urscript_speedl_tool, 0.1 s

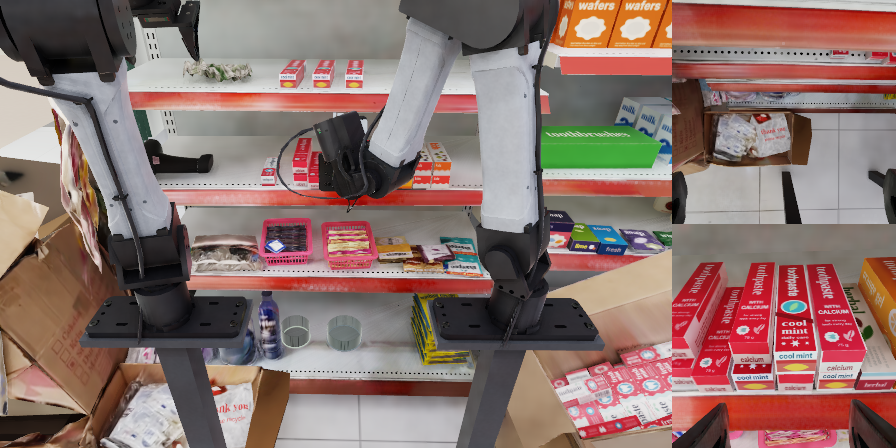R 19 335 755, -1 30 95, 100 1 0, 62. L -271 110 690, 3 90 44, 100 -3 0, 98. Camera 414, 0 52 85, 100 1 0

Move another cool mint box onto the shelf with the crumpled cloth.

speedl(in_tool([-0.020, -0.005, 0.032, 0.05, 0.11, 0.11]), a=5) # right
rq_move(92) # right
speedl(in_tool([0.000, 0.000, 0.000, 0.00, 0.00, 0.00]), a=5) # left
rq_move(0) # left
